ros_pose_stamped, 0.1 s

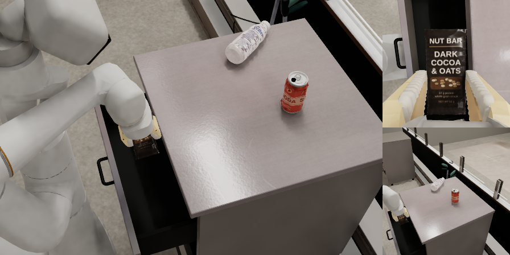R 262 -45 25, 17 25 -95, 98 -13 14, 56. Camera 111 -797 1018, 22 58 -78, 93 -36 0
pose: {position: {x: 0.2621, y: -0.0448, z: 0.0249}, orientation: {x: -0.736, y: -0.660, z: -0.147, w: 0.036}}
gripper: {position: 0.0560}

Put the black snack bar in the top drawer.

pose: {position: {x: 0.2559, y: -0.0436, z: 0.0118}, orientation: {x: -0.727, y: -0.670, z: -0.148, w: 0.034}}
gripper: {position: 0.0451}
